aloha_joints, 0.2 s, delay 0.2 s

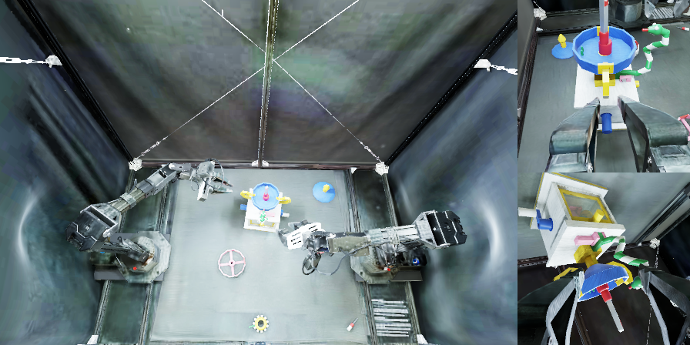R joints 5 -15 27 -35 50 -89, 61 -78 236, 39 54 -75, -44 82 36, 54. L joints 58 -10 34 -77 58 104, 210 122 249, -13 -92 -38, -99 13 2, 17. Camera -230 48 1236, 46 -3 -89, 0 -100 3
[1.008, -0.180, 0.591, -1.352, 1.019, 1.812, 0.27, 0.087, -0.265, 0.467, -0.605, 0.866, -1.545, 0.87]

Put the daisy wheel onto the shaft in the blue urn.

[1.008, -0.180, 0.591, -1.352, 1.019, 1.812, 0.26, 0.137, -0.208, 0.473, -0.396, 0.836, -1.464, 0.89]
